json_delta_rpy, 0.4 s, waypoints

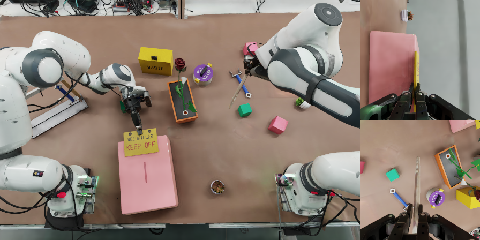R 378 -248 332, 18 20 -96, 19 95 23, 12. L 203 207 106, -95 -31 -1, -1 0 100, 4. Camera -77 22 1045, 34 0 -94, -1 -100 0

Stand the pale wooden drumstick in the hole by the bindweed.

{"right": {"position": {"x": -59.1, "y": 148.6, "z": 44.2}, "rotation": {"roll": -12.1, "pitch": -25.7, "yaw": 15.3}, "grip": 0.00}, "left": {"position": {"x": 0.0, "y": 0.1, "z": 0.2}, "rotation": {"roll": 0.0, "pitch": 0.1, "yaw": -0.1}, "grip": 0.00}}
